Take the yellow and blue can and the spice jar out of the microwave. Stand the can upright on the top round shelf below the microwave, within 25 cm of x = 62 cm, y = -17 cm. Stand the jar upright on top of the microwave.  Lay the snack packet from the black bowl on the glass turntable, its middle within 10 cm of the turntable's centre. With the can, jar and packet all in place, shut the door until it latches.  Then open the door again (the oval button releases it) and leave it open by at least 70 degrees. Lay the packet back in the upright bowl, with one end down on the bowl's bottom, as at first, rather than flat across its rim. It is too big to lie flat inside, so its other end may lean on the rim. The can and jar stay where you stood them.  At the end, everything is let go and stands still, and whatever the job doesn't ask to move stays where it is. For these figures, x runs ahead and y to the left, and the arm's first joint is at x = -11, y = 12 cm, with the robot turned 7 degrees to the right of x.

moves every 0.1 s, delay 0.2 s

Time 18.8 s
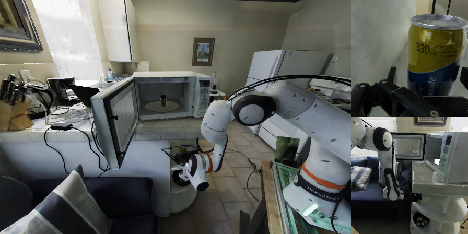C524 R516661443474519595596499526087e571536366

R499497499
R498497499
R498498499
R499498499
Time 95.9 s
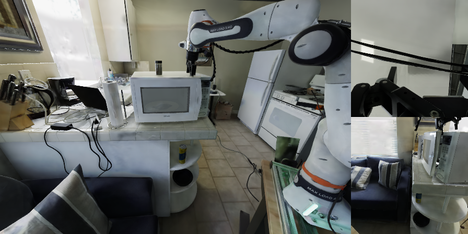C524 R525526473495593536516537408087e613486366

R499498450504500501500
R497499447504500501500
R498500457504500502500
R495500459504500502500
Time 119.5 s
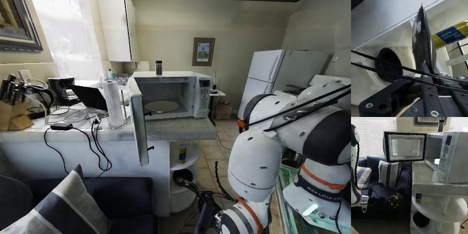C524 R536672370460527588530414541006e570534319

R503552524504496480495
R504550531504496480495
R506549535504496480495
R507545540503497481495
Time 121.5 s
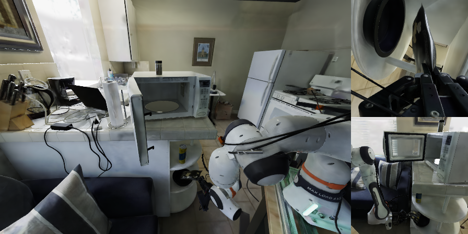C524 R545700420458531586466408516006e564564335

R507524519499500491495
R506522517500501492495
R506521515500501493495
R505520511499501494495
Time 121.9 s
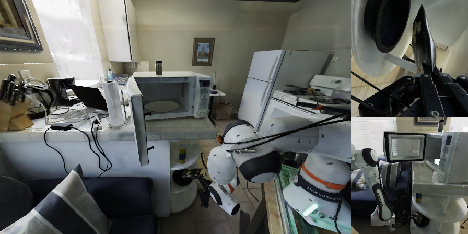C524 R546702425458531585461409514006e565566339

R505521510499501494495e503510521
R505521511499501493495e503509523
R506520512499502493495
R506519510499502494495
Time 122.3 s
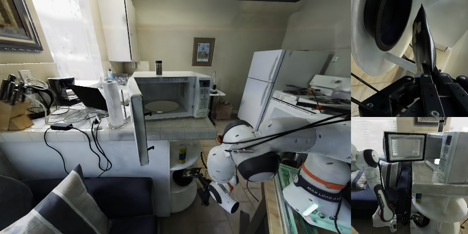C524 R546703427458532585458410512006e565567341

R505518506499502495495
R504518502498502496495
R504518501498502496495
R504517501498502496495
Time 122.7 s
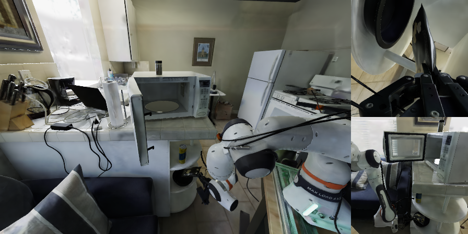C524 R547704430458532585456411512006e565568344

R504517502498502496495
R504515502498502497495
R503511503
R502507502
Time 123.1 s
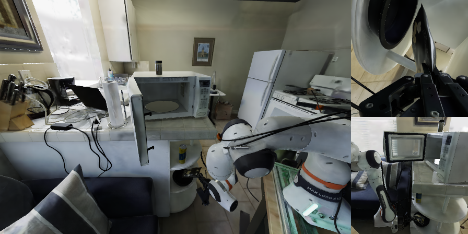C524 R547706429460534585455412513006e565569345

R501503500
hold
R499499498
R499498498
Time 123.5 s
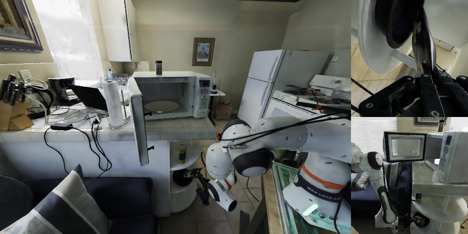C524 R548708430461535585454413515006e565570347

R499498499
R500498499
R496508501
R492519504
R489529506
R489533508
R494529509e510526522
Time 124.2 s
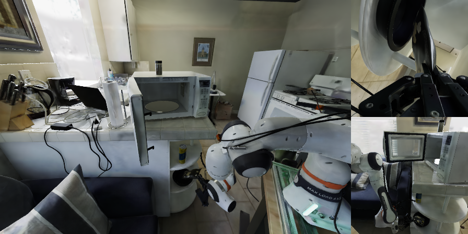C524 R546711430460535585454413514006e566572348

R494525509e510523524
R493521509
R492515509
R491513507
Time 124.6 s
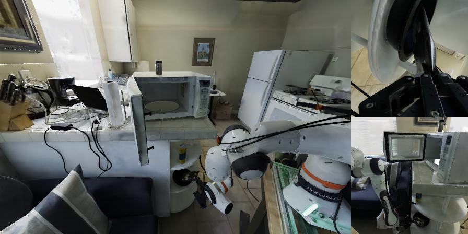C524 R543719431461536584453413515006e568578351

R493512505e508513517
R494512504e508512518
R495511505
R496508506
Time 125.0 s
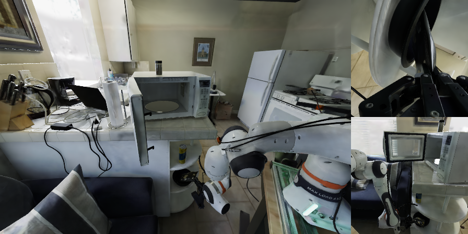C524 R541722432461537584453413516006e569581355

R497506505503501501495
R497506503
R499506501e506508512
R501505501e505507511
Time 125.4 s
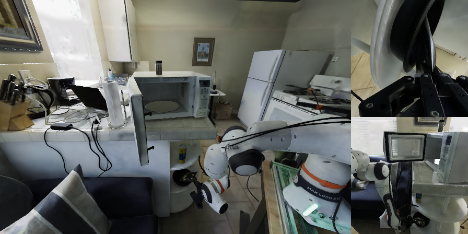C524 R539723434461536585453413516006e570582358

R502505501
R503504501
R503504501
R503504500
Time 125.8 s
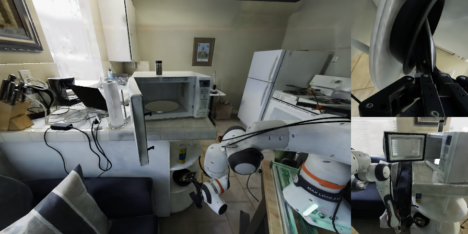C524 R538723434461536585453413515006e571583360

R503503500
R503503500
R503502500
R502501500
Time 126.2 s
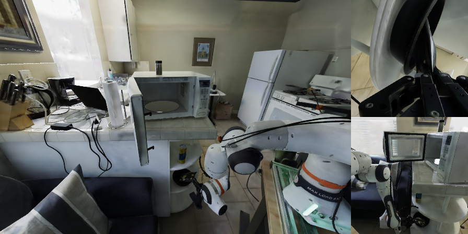C524 R539724434461534585454412514006e572584360

hold
hold
hold
R501500500499500500535
R501500500499500500535
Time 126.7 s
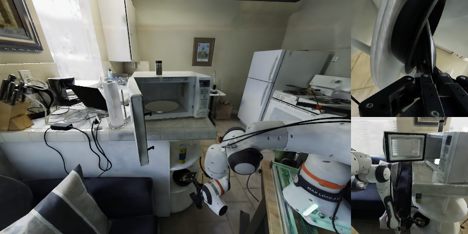C524 R539724434461534586454412514006e572584361

R500500500499500500532
R499499500500500500523
R497498500500500500514
R497498500500500500506
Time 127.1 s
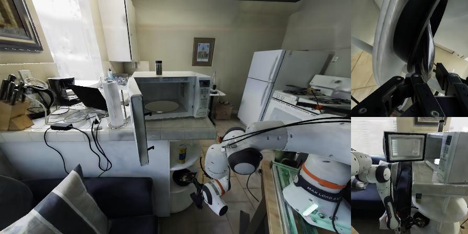C524 R540725434461534586454413514031e572584361

R497498500
R497498500
R498498500
R499498499
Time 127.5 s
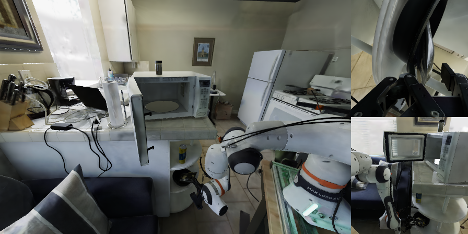C524 R540725434461534586454412514041e572584361

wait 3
R505497489
R510495479
R514491470
R517485465
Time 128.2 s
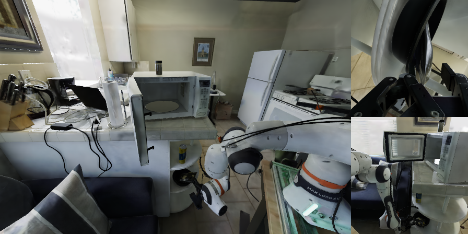C524 R539725433461535585453413514041e572584360

R515463461502501502513
R513443459502501503513e481444480
R511436463502501503517e483439482
R510436469501501503508
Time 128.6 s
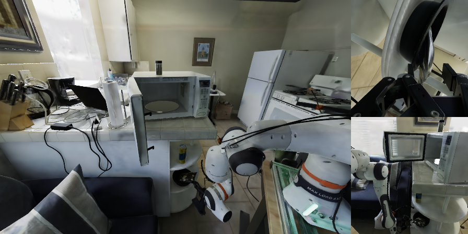C524 R542723423461537585451414515048e569579356

R510451482501502503506
R510466492501502503500
R509479499502502503500
R508487502502502503500
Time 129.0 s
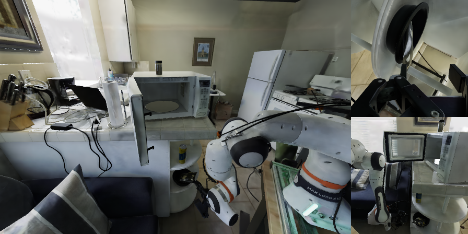C524 R543710413461537584451414515061e565566352

R507491503503502504500
R505492503503501504500
R504494502502501503500
R502497500
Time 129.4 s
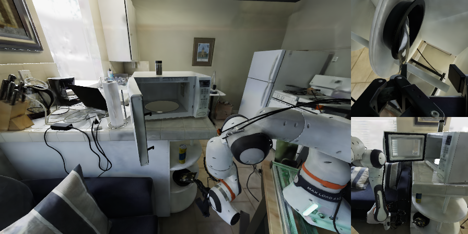C524 R544706413461536585452413515060e565563351

hold
hold
hold
hold
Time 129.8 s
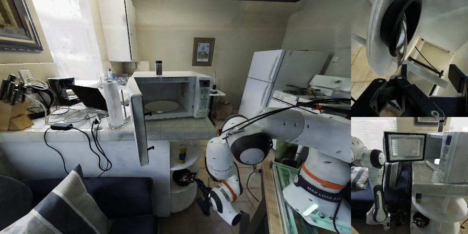C524 R545706413461534585454412514060e565563351

hold
hold
hold
hold
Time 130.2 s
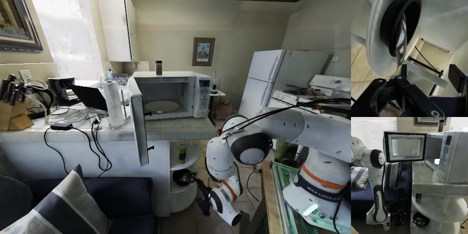C524 R545706413461534585454412514060e565563351

hold
hold
hold
hold
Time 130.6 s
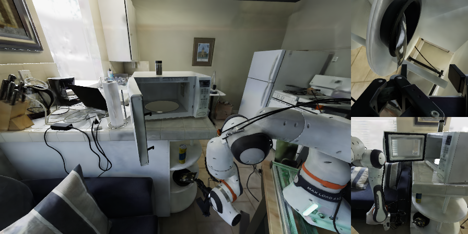C524 R545706413461534585454412514060e565563351

hold
hold
hold
hold
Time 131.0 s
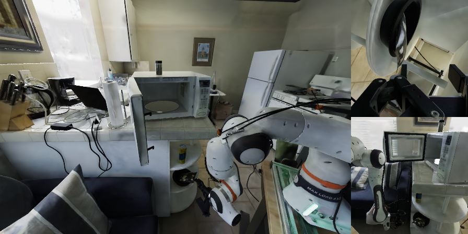C524 R545706413461534585454412514060e565563351

done
